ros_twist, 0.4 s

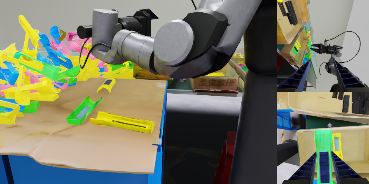R 179 -422 143, 33 10 -94, 28 -96 0, 41. L 327 -82 236, -9 -100 5, 1 5 100, 64. Camera 25 683 261, 42 -85 -32, -90 -44 0

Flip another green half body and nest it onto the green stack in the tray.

right_twist: {linear: {x: 0.003, y: -0.031, z: -0.279}, angular: {x: -0.03, y: 0.04, z: 0.03}}
right_gripper: {position: 0.025}
left_twist: {linear: {x: 0.000, y: 0.000, z: 0.000}, angular: {x: 0.00, y: 0.00, z: 0.00}}
left_gripper: {position: 0.064}
